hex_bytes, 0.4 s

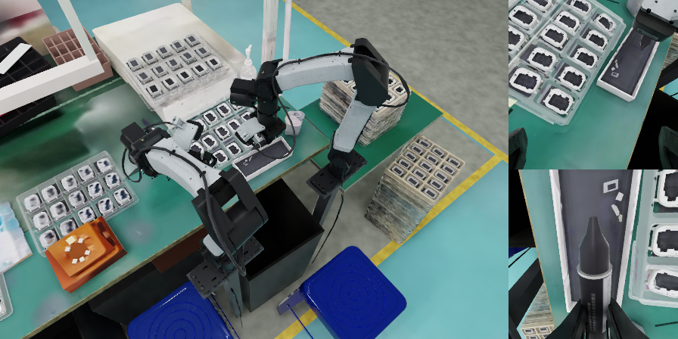R 43 806 637, 3 100 0, -59 2 81, 17. L -150 730 518, 40 69 60, 89 -14 -44, 93. Camera 912, 0 84 54, 100 0 0

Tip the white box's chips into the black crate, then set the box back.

6BE840784812810BBFFFF75B903AD458C8ECABB10A
